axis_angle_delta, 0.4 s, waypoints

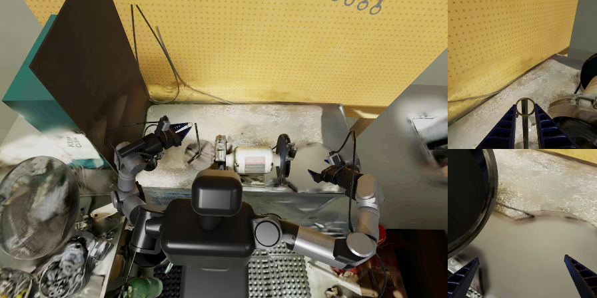R 337 -501 175, 66 42 -62, 53 -85 -1, 103. L 422 120 353, 68 -72 -16, -72 -69 0, 24. Camera -156 -41 1256, 46 0 -89, 3 -100 2

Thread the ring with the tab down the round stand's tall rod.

left position: 2.0 -2.0 -1.7; rotation: 0.15 0.91 -0.39 0.2; gripper: 1.7
